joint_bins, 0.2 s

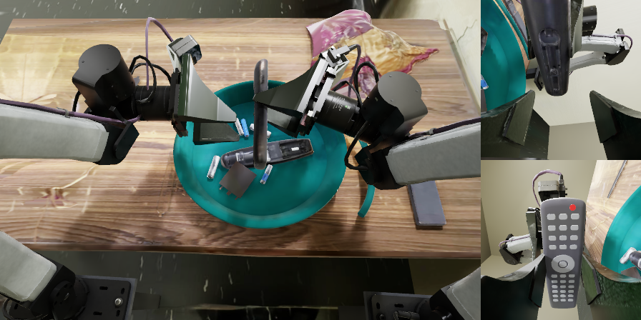R joints 25 106 36 74 -44 85, 309 -13 189, 37 93 6, 16 0 -99, 48. L joints -18 101 38 63 70 -79, 263 39 194, 3 -100 0, -20 -1 98, 82. Camera 7 -1 599, 43 5 -90, 5 -100 -2

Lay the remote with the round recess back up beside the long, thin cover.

128 128 128 128 128 128 10 128 130 128 130 128 127 242
